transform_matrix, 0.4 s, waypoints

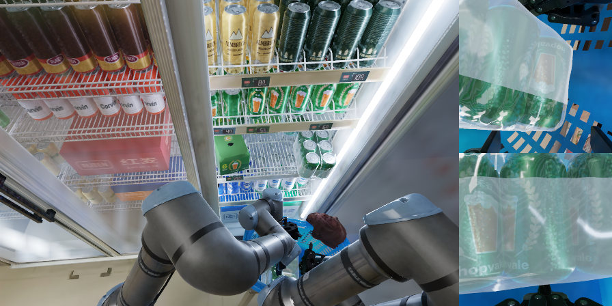R 297 -293 -216, 21 43 -88, 96 -25 10, 0. L 277 -175 -139, -65 -5 -76, -72 -26 64, 88. Camera 73 2 890, 60 0 -80, -1 -100 0
right matrix: 0.175 0.962 0.207 0.297 0.867 -0.250 0.430 -0.293 0.466 0.105 -0.879 -0.216; gripper: 0.000
left matrix: 0.230 -0.723 -0.652 0.277 -0.964 -0.262 -0.050 -0.175 -0.135 0.640 -0.757 -0.139; gripper: 0.088

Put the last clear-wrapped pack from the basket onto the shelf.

right matrix: 0.172 0.963 0.207 0.297 0.863 -0.249 0.440 -0.295 0.475 0.103 -0.874 -0.218
left matrix: 0.230 -0.724 -0.650 0.275 -0.966 -0.251 -0.063 -0.185 -0.118 0.643 -0.757 -0.133
